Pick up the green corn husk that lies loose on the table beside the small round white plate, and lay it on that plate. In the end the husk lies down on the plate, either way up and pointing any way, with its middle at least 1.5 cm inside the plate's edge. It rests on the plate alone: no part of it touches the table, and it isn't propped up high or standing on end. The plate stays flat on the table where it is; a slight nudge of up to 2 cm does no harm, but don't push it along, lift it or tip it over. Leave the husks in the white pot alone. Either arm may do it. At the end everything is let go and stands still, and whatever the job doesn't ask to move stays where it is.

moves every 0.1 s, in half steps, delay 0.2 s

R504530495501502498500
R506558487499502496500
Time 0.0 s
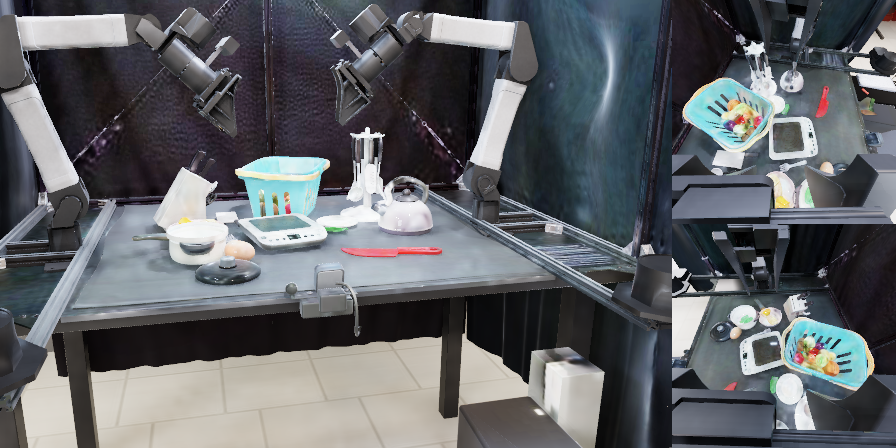C516 R502537588427568493490500599074 L446542567569568524535498406073

R507564490500502494500
R511584484501504488500
R507590483503506490500
R509594484503506490500
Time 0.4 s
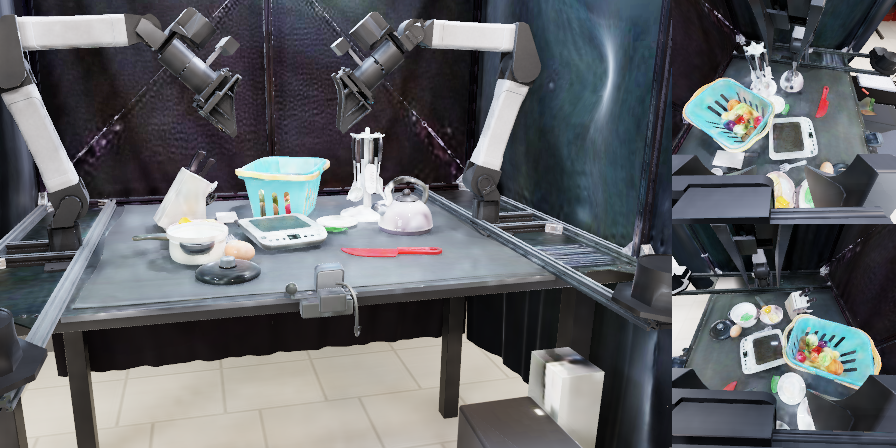C516 R503542587427568492490500599074 L446542567569568524535498406073

R512598487501508490500
R508594488502508492500
R506588487502508494500
R506588485502508494500
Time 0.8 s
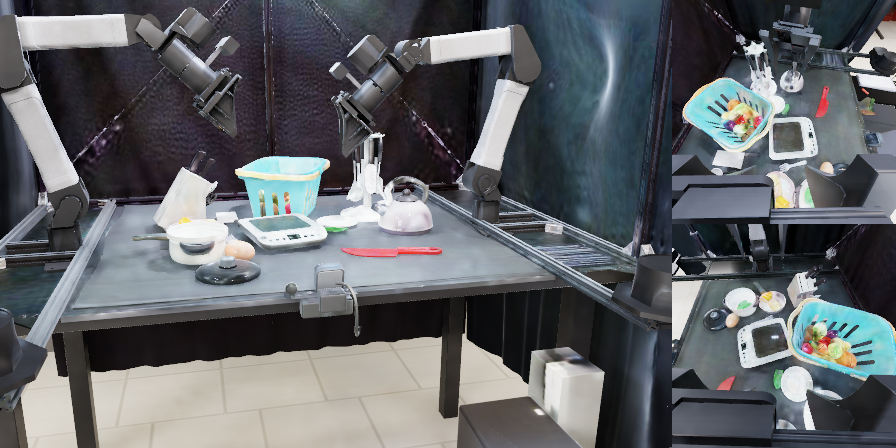C516 R504555584431572493491500600074 L446542567569568524535498406073

R506584487502508494500
R505580489502508492500
R507576491503506490500
R505566495503506490500
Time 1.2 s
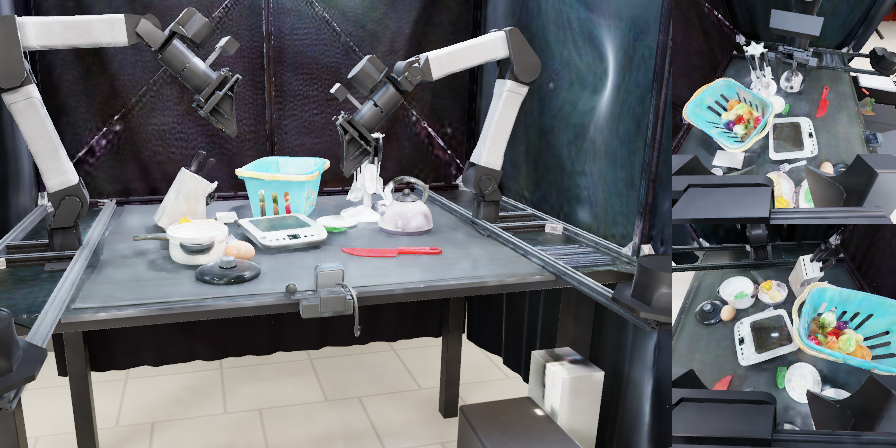C516 R505565581432573494492501600074 L446542567569568524535498406073

R509562496503506490500
R511560497503504490500
R513560497503504488500
R515560500505504489500
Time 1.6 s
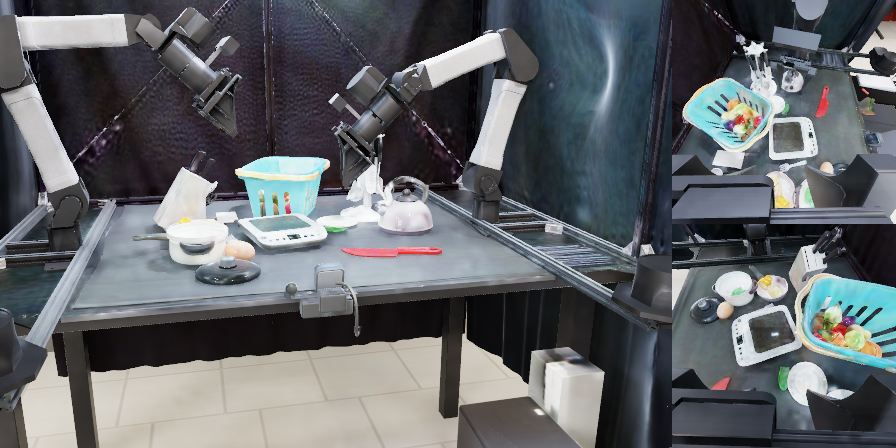C516 R505570580432573495494501600074 L446542567569568524535498406073

R515560500505504489500
R516560500505502489500
R516560500504502487500
R516554500504502487500
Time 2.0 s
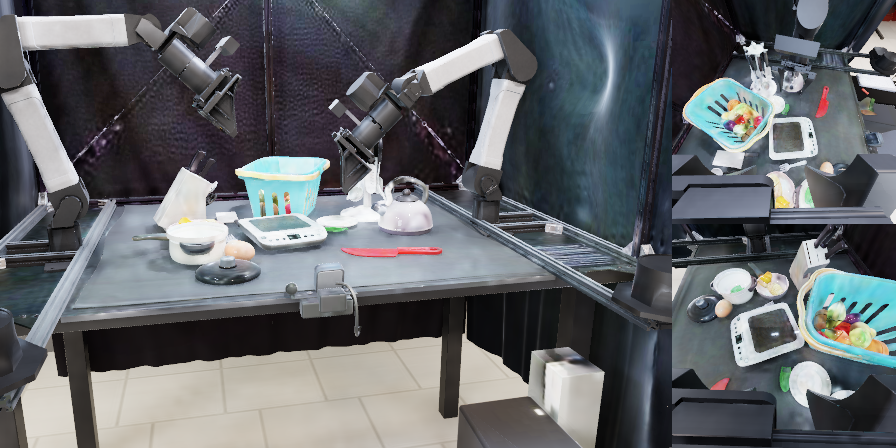C516 R504573579432573495494501600074 L446542567569568524535498406073

R516548500503502488500
R518542501505502489500
R520542502505502489500
R520542503505502489500
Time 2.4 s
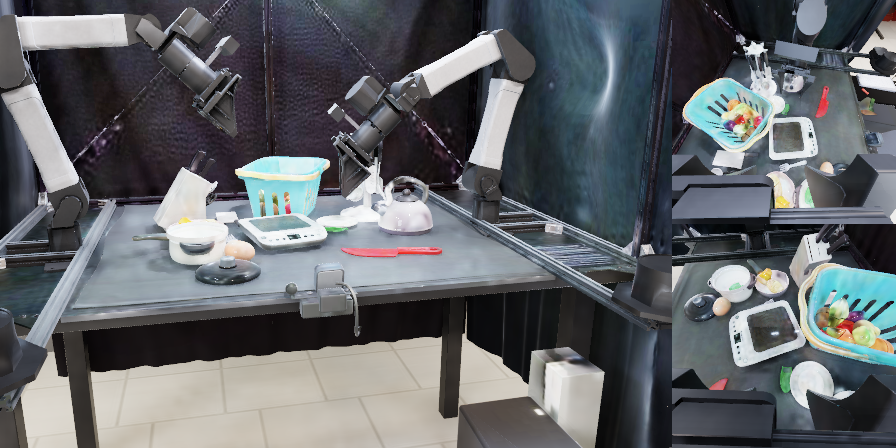C516 R504575578432573495495502600074 L446542567569568524535498406073

R519542505503502488500
R517536505503502488500
R512522503502502492500
R504508501
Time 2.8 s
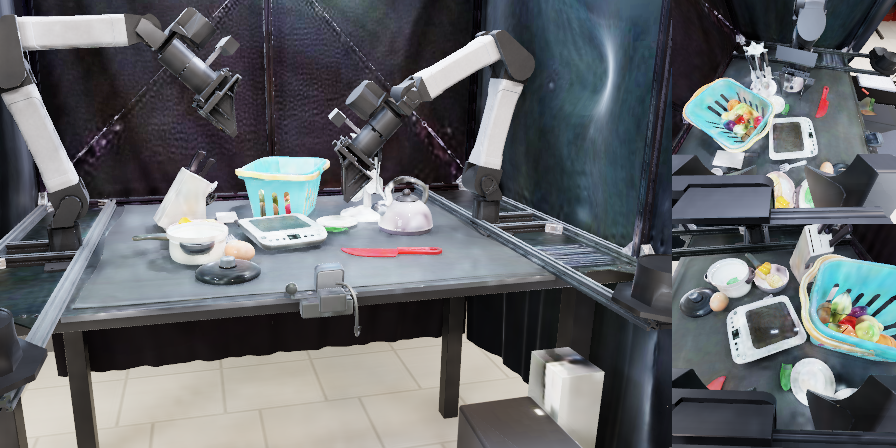C516 R506579579435576496495501600074 L446542567569568524535498406073

R504502501
hold
hold
hold
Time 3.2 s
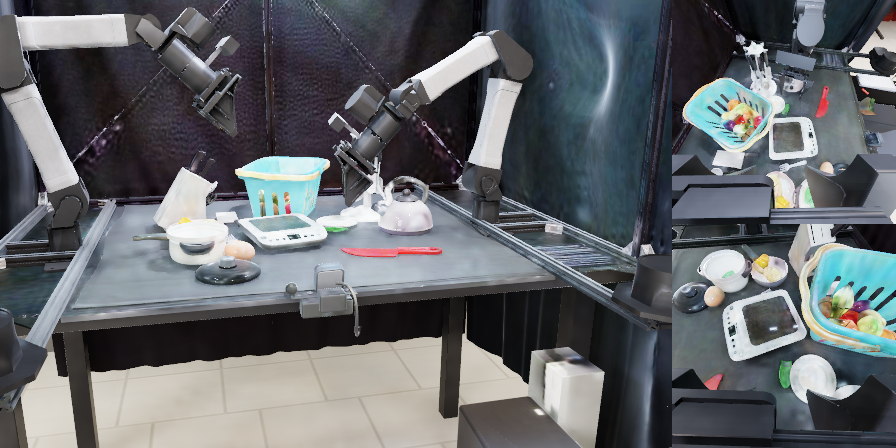C516 R506580579435576497496500600074 L446542567569568524535498406073

R494512498501500498460
R487522494501500498460
R475534491500500500464
R466536488499500502486
R460532489498500506506
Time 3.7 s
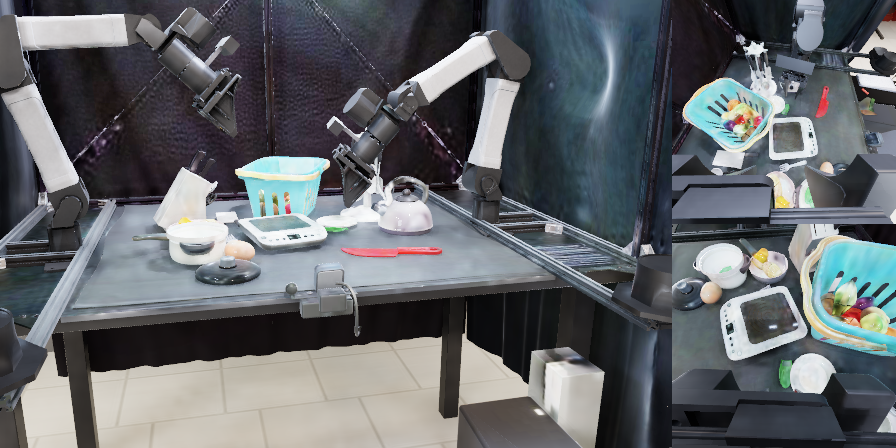C516 R506583578438578498496499600017 L446542567569568524535498406073

R458524488498500508500
R465516490497500510500
R473514492497500510500
R481514495497500510500
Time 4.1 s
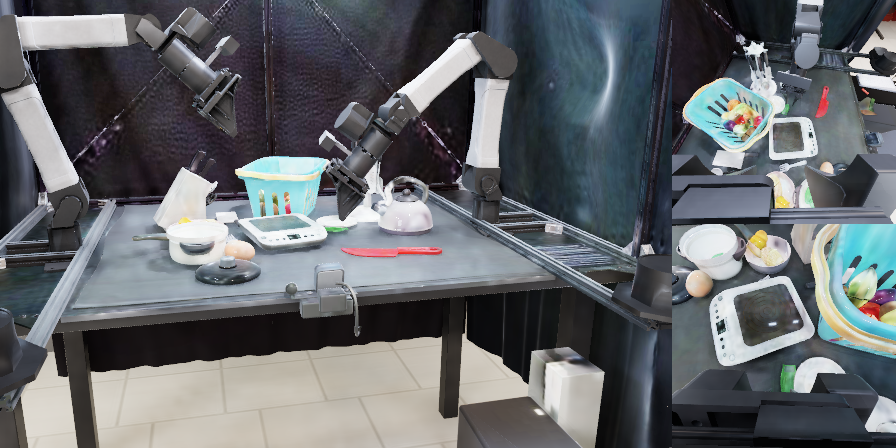C516 R503590577439579498496499600024 L446542567569568524535498406073

R485516496498500508500
R487516496498500506500
R485516496498500506500
R485514496498500506500
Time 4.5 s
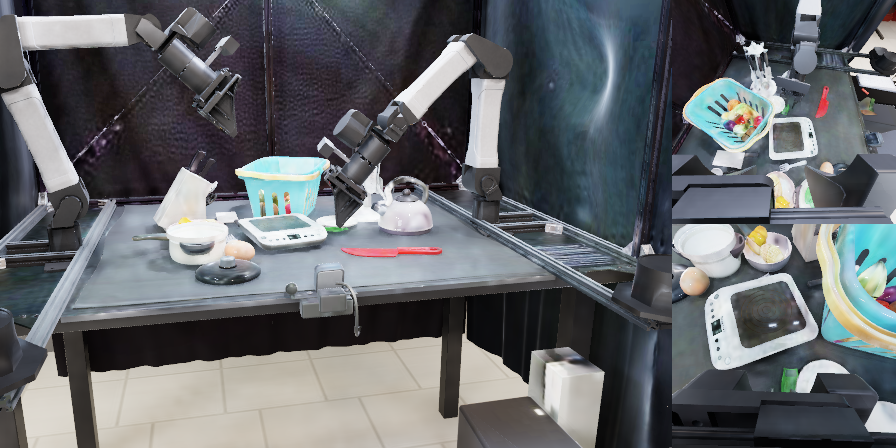C516 R502593577438579498496499600024 L446542567569568524535498406073

R487514496498500506500
R487506496498500506500
R489504495498500506500
R493502488
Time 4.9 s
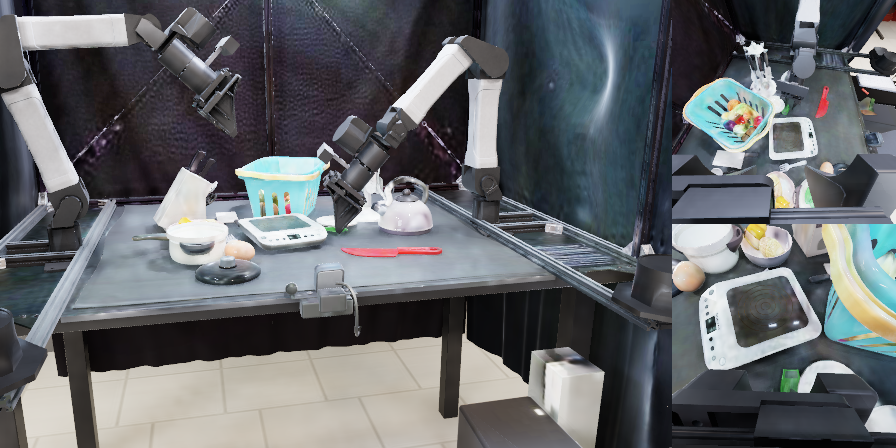C516 R501596577437578498496499600024 L446542567569568524535498406073

R495502480
R496500470
R497500466
R496500468
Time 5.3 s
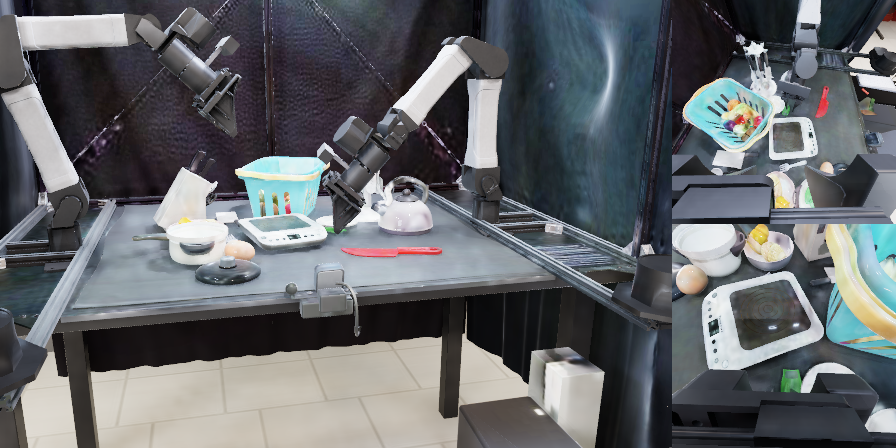C516 R500596575436577499496499600024 L446542567569568524535498406073

R496498470
R495498474
R493496471
R496496470
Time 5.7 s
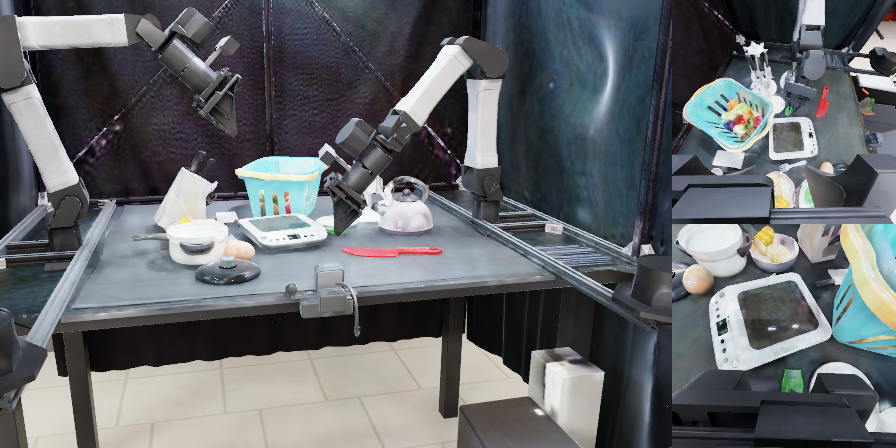C516 R501596572435576500497497600024 L446542567569568524535498406073

R496496470
R496496476
R497496482
R497496489
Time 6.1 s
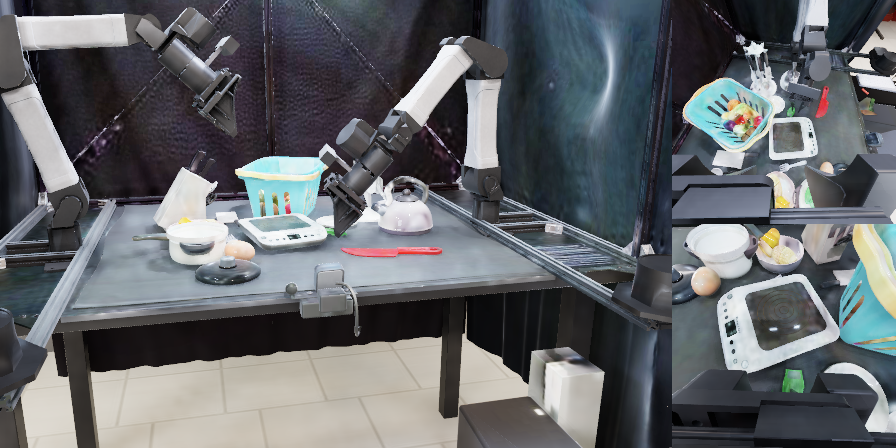C516 R501596569434576499496498600024 L446542567569568524535498406073

R497496489
R496496491
R496496491
R498496491
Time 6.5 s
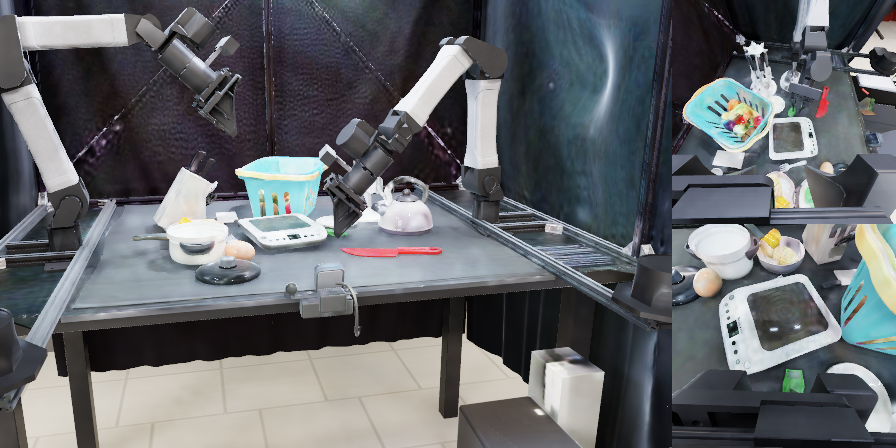C516 R500596568434576499497499600024 L446542567569568524535498406073

R500496494
R501496496
R499496498
R499496498
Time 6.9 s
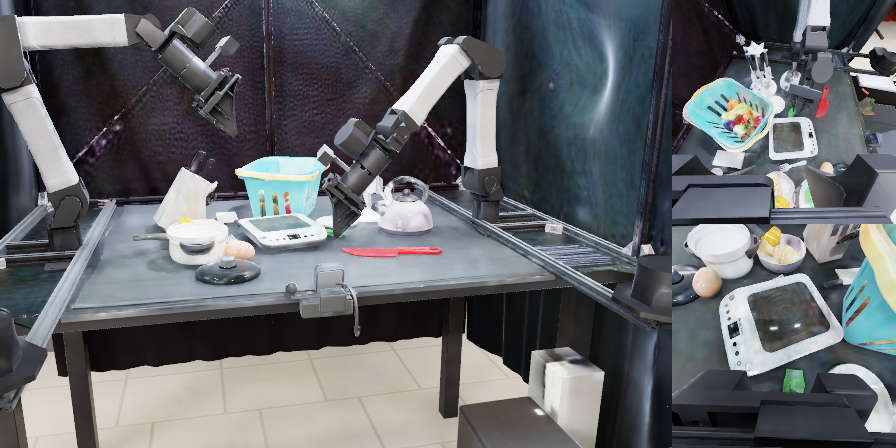C516 R500596568436577499497499600024 L446542567569568524535498406073

R497496497
R496498499
R496498499
hold
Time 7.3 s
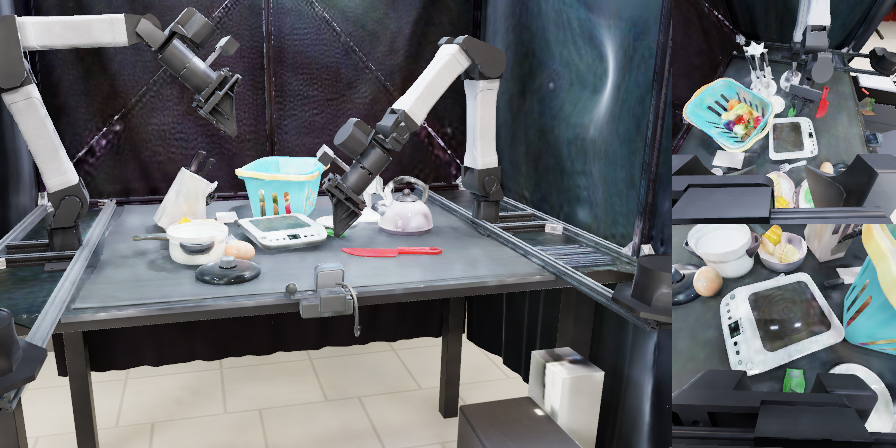C516 R500596568436577499497499600024 L446542567569568524535498406073

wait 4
R496484505
R495470511499504502500
R492472521499504502525
R494480529500506500525
